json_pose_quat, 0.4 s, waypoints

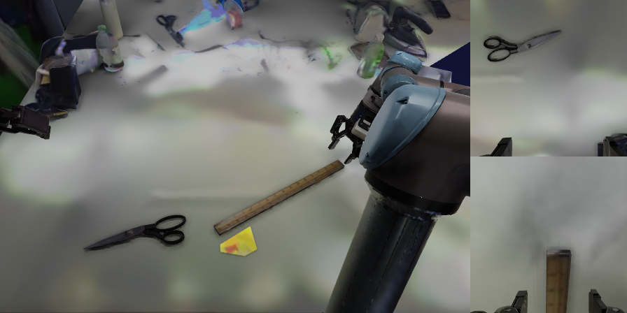R 614 -320 66, -23 36 -91, -84 -53 0, 63. L 368 358 420, 46 -1 -89, 2 100 -1, 88. Camera -11 -18 842, 62 1 -79, 2 -100 0
{"right": {"position": [0.614, -0.320, 0.066], "rotation": [0.103, -0.855, 0.471, 0.191], "gripper": 0.063}, "left": {"position": [0.368, 0.358, 0.420], "rotation": [0.237, 0.008, 0.972, -0.005], "gripper": 0.088}}

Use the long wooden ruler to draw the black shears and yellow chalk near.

{"right": {"position": [0.614, -0.320, 0.103], "rotation": [0.103, -0.855, 0.471, 0.189]}}
